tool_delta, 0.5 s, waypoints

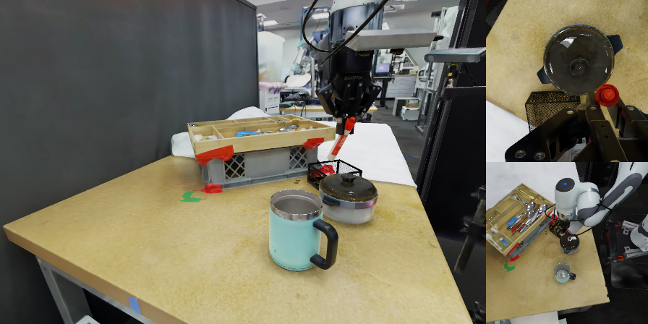R 216 110 496, 2 100 1, -98 2 -18, 17. Camera 313, -1 34 94, 100 4 0

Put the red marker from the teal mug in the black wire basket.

R390435542497501492483
